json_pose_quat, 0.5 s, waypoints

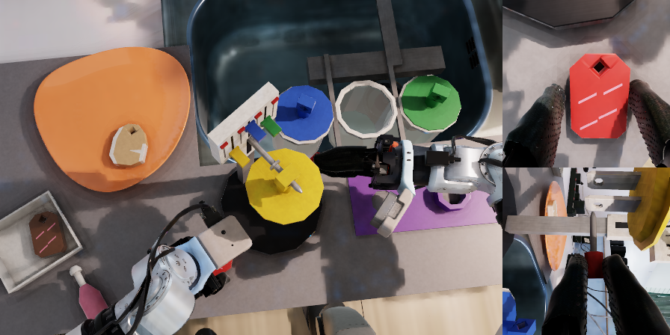R 317 -96 144, 36 93 -9, 4 8 100, 13. L 245 83 26, 10 -28 -95, -95 -31 -1, 49. Camera 163 45 803, 25 -7 -97, -28 -96 0
{"right": {"position": [0.317, -0.096, 0.144], "rotation": [0.122, 0.137, 0.725, 0.664], "gripper": 0.013}, "left": {"position": [0.245, 0.083, 0.026], "rotation": [0.086, 0.800, -0.580, 0.126], "gripper": 0.049}}

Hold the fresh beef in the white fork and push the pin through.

{"right": {"rotation": [0.121, 0.136, 0.726, 0.663], "gripper": 0.003}, "left": {"position": [0.246, 0.089, 0.024], "rotation": [0.052, 0.815, -0.573, 0.073], "gripper": 0.031}}
